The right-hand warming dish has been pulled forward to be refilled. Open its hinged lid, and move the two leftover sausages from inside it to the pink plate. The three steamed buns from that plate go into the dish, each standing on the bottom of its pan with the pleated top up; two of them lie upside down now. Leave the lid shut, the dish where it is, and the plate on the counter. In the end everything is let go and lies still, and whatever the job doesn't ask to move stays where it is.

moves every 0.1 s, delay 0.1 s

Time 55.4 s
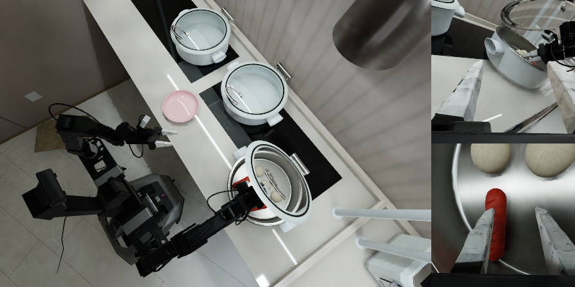C572 R539734274538577551544533416047 L458707322599488495489447416067

R493496506502501504500
R494498506502501504500
R493500505501501505500
R495500504501501503500
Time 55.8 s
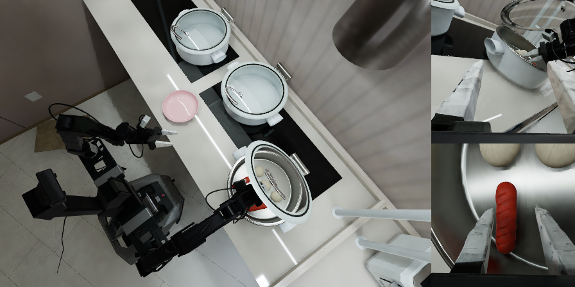C572 R537732275535578551541537416047 L458707322599488495489447416067

R498500502
hold
hold
hold
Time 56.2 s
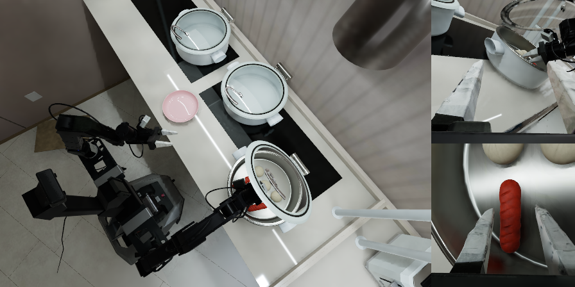C572 R536732276534579551540538416047 L458707322599488495489447416067

hold
hold
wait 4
R499508503499500502500 L497499501498501502488
R498515507498500504500 L494498502496502503488
